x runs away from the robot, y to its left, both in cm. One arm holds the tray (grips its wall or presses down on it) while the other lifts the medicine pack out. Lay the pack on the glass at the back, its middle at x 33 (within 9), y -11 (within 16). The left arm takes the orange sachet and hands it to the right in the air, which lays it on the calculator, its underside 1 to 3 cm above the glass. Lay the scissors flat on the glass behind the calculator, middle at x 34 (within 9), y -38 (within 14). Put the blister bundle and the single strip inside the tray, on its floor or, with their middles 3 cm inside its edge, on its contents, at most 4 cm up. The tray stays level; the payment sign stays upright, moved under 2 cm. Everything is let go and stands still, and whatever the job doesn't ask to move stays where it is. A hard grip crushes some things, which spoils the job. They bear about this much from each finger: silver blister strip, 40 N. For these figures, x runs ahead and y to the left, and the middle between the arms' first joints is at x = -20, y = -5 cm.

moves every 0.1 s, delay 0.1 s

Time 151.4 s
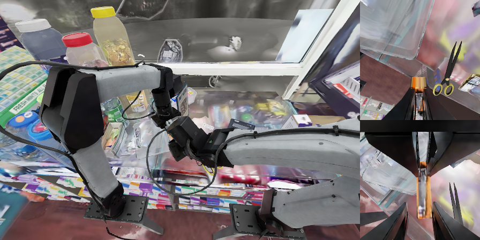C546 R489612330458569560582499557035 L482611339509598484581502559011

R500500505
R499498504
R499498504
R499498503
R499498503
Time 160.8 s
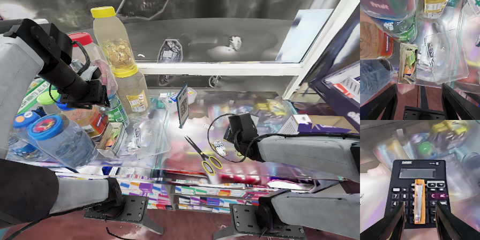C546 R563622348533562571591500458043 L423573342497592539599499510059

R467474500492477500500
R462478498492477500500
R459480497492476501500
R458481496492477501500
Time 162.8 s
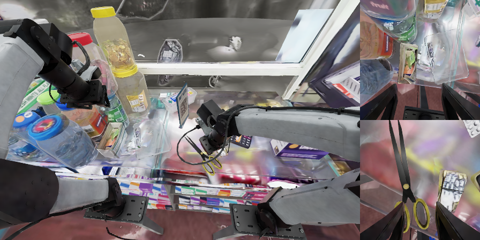C546 R524625330490596526588496547043 L423573342497592539599499510059

R483500499497492502500
R483499500497492502500
R482500500497492502500
R484498501498493503500
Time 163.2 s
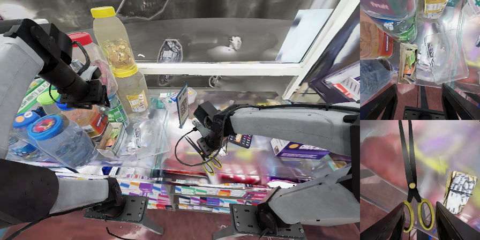C546 R522626329489597522585498552043 L423573342497592539599499510059

R487497501499495503500
R489495503500496503500
R490495503500497502500
R490495503500497502500
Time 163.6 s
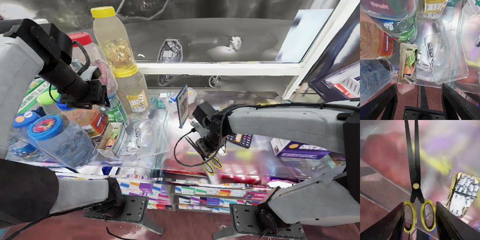C546 R520627328488597520584499554043 L423573342497592539599499510059

R490495504500497502500
R492497503500497502500
R495499501
R498500500
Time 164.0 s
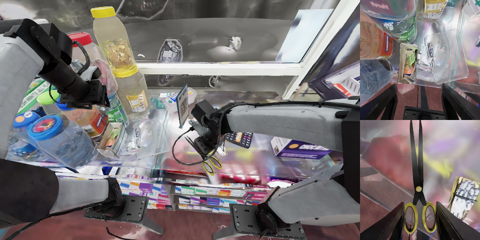C546 R518626329486597520583500556043 L423573342497592539599499510059

hold
hold
hold
hold
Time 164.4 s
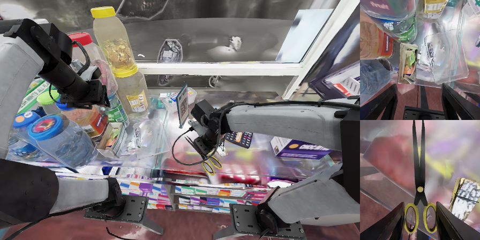C546 R518626329486597519582501557043 L423573342497592539599499510059

R500505500
R500511500
R501519499
R504525495
R508528490497501497500
R508526489496501497500
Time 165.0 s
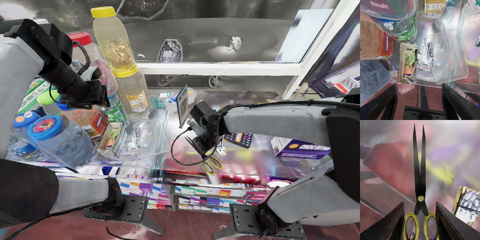C546 R516629332484596522582501557043 L423573342497592539599499510059

R508521491497501497500
R507518491497501498500
R508518491497501498500
R508519491497501498500
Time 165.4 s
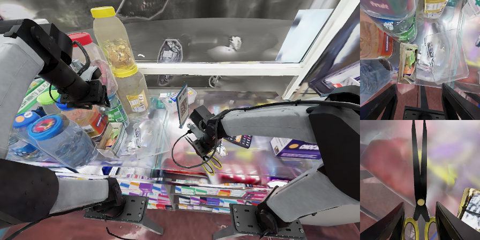C546 R516633331484596522582501557043 L423573342497592539599499510059

R508519490497501498500
R508519490497501498500
R508516490497501498500
R508513490497501498500
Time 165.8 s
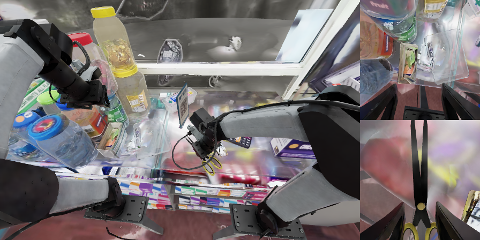C546 R516636331484596522582501557043 L423573342497592539599499510059

R508511490497501498500
R507510491498501498500
R508510491498501498500
R508510491497501498500
R506507492
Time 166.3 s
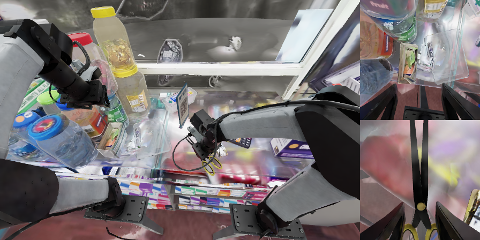C546 R517637330485597521582501557043 L423573342497592539599499510059

R503504496
R502502498
R502501499
hold
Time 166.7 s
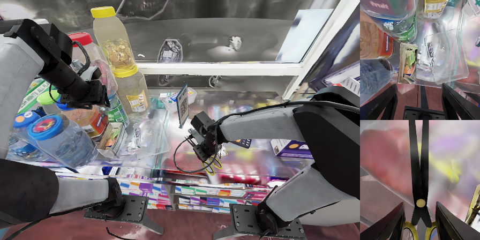C546 R518639329486597519582501557043 L423573342497592539599499510059

hold
R501501500500501500493
R501501499500500500493
R501501500500500499486
R501500500500500499486
R501500500500500499486
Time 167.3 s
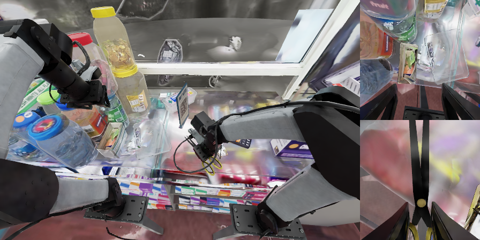C546 R518639329485597519582501557028 L423573342497592539599499510059

R501501500500500500486
R501501500500500500488
R501500500500500500491
R501500500500500499493
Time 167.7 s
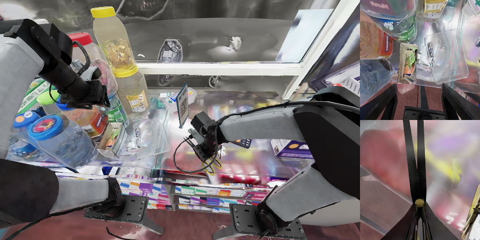C546 R518639329485597519582502557010 L423573342497592539599499510059

R501500500500500499495
R501500500500500499495
R497484506504500502492
R493467512507500504492
R503448515507501504492
R510431521507502505492
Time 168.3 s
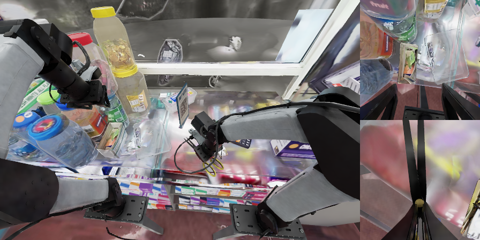C546 R519637327487598517582501557009 L423573342497592539599499510059

R516436534509502506492
R519451540510501506492
R523467536507499505492
R523475534505497504492
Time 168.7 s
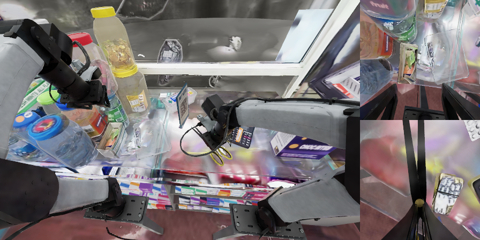C546 R528624334488597520586500551009 L423573342497592539599499510059

R523478537505496504492
R523482538505496503492
R513485528504496503492
R513485528504496503492
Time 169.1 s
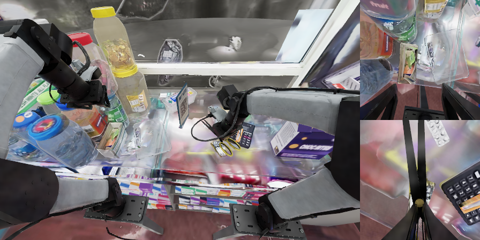C546 R538622342488597521587501549009 L423573342497592539599499510059

R517484532504496503492
R525485538504498503492
R516485529505497503492
R515485529505496503492
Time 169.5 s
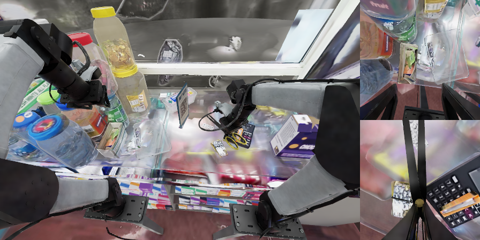C546 R546621349488597519588501548009 L423573342497592539599499510059

R518485532505497503492
R526486540505498503492
R518486530504498502492
R517487530504497502492
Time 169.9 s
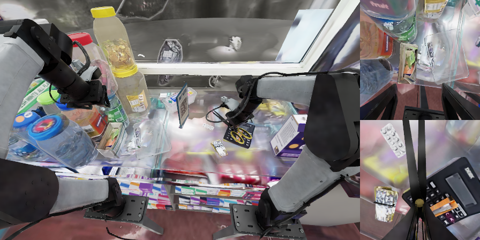C546 R554621357488597519588502547009 L423573342497592539599499510059

R520486533505497502492
R528487540506498502492
R520487529505498502492
R519488529505498502492
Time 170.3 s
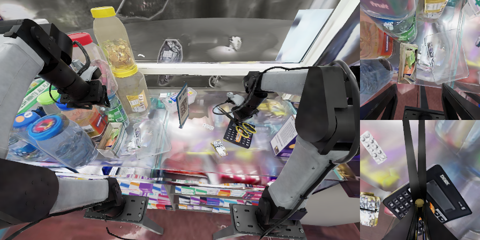C546 R562622364488597519589502546009 L423573342497592539599499510059

R521487533505498502492
R528488540505499502492
R521489530505499501492
R520489530505498501492
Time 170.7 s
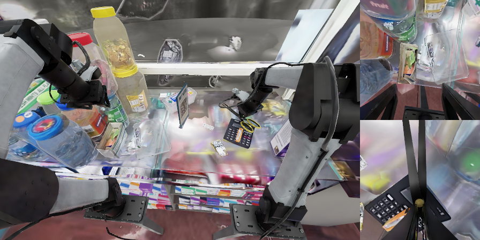C546 R569622371488598518589503545009 L423573342497592539599499510059

R522489533505498501492
R530490541505499501492
R522490529505499501492
R522490529505499501492
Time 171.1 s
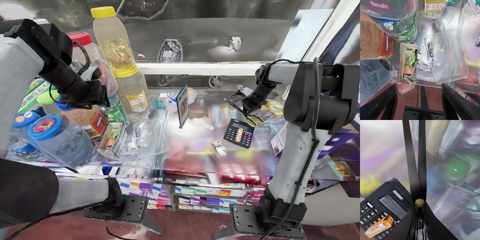C546 R577623378488598517590503544009 L423573342497592539599499510059

R523489532505499501492
R530490540506499501492
R523492529505499501492
R520501526505499501492
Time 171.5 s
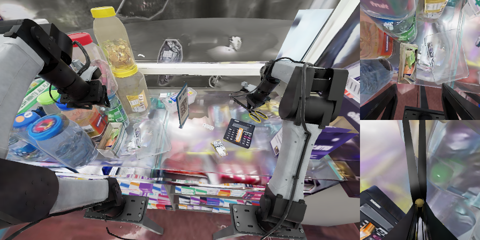C546 R586624387489598517591503542009 L423573342497592539599499510059

R516505525505499501492
R516510525505499501492
R515508520504500501492
R510506515504499501492
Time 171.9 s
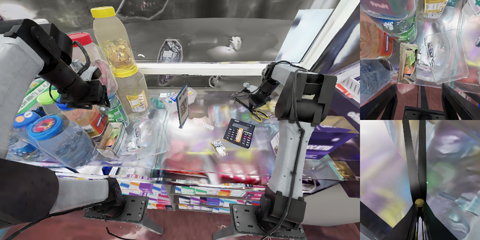C546 R591630392489598517591503541009 L423573342497592539599499510059

R506502513505499501492
R503501512506499501492
R502502510505499501492
R501505505503499502492
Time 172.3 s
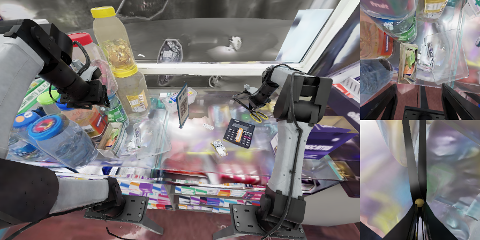C546 R593633395490598519591502541009 L423573342497592539599499510059

R500507503
R500508503
R500508503
R500507503
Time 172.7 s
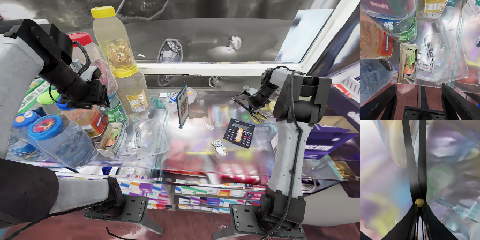C546 R593635395490597520591501541009 L423573342497592539599499510059

R500504503
R501502503
R500500503
R500500504
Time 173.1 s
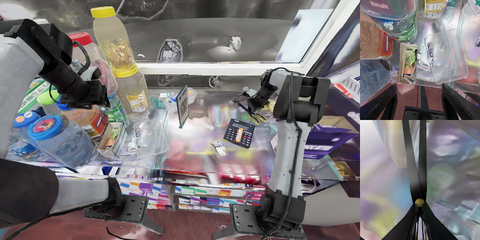C546 R593637395490598519591502541009 L423573342497592539599499510059

R500500503
R501500503
R501499503
hold
R500499502
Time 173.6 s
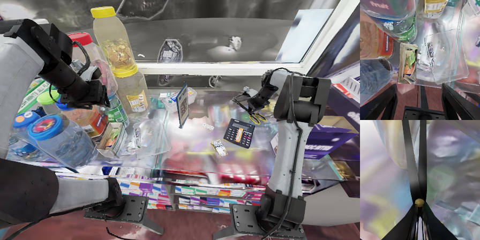C546 R594637395488597520591503541009 L423573342497592539599499510059

R499497503
R500496503
R500497502
R500497502
R500497502501500499540
